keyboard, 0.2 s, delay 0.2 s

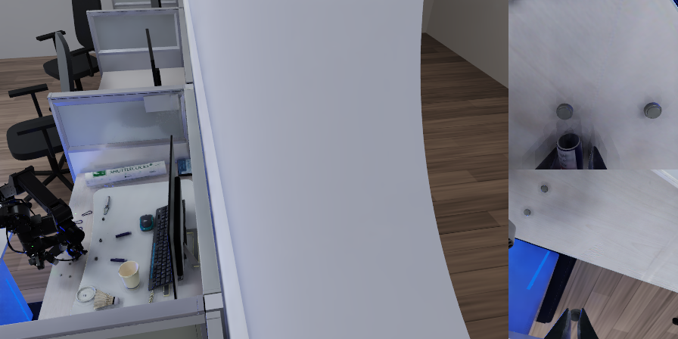R -748 1150 963, -1 100 1, 52 1 -86, 7. L -723 1293 1129, -2 100 2, -84 -3 54, 20. Camera 1305, 0 60 80, 100 0 0

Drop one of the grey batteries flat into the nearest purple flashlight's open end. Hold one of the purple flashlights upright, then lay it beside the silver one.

R> x7 L> d6 w9 i1 l1 x1
